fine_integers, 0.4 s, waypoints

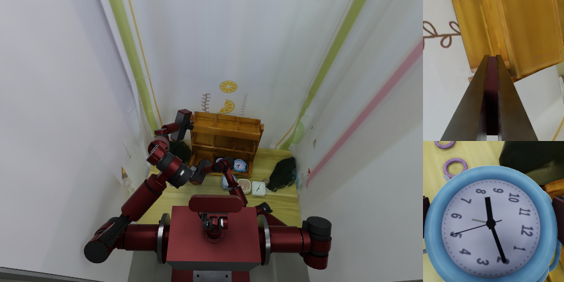R 455 129 105, 24 56 -79, 92 -39 1, 86. L 626 127 411, 69 -40 -60, -52 31 -80, 0. Camera -183 18 1401, 57 -1 -82, 1 -100 2
45514,12924,10531,-22351,-14880,-7636,8620,62581,12693,41070,-12310,21418,-10623,0

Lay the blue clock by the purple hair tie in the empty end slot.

50062,8951,10692,-26813,-8377,-9250,4522,62578,12693,41071,-12307,21429,-10618,0
